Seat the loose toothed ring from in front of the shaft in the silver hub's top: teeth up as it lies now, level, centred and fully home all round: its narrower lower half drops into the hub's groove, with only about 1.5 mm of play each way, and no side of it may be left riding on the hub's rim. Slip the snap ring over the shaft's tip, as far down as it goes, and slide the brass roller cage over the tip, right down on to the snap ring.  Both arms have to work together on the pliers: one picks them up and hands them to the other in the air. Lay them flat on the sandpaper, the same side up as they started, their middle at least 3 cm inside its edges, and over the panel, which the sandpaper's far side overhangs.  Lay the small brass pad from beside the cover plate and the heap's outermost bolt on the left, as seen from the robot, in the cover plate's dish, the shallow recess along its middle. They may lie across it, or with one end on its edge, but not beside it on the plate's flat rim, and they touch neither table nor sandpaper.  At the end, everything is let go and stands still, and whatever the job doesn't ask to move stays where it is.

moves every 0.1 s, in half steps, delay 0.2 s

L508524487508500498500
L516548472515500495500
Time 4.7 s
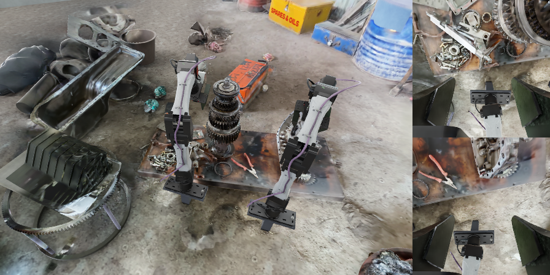C546 R613672432514588546594503465087 L487673472512590542595501470087

L516542472517500495500
L523526480529500493500
L527526492537498490500
L527542487530498490500
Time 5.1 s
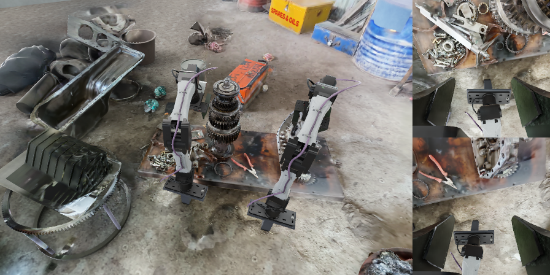C546 R613672432514588546594503465087 L489682466514589543595500468087

L532544490530498490490
L537540499535496491490
L543548497535496491494
L529526505529492491500
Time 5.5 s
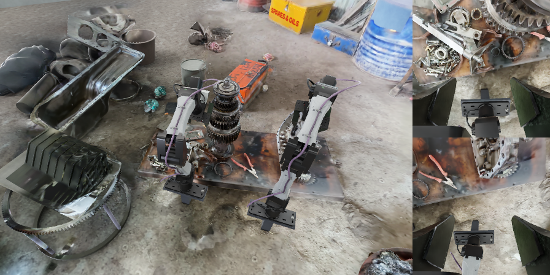C546 R613672432514588546594503465087 L495693460519584550594500465077

L531522513529490491488
L536526516529490491488
L549546503529494491492
L534526508524492490500
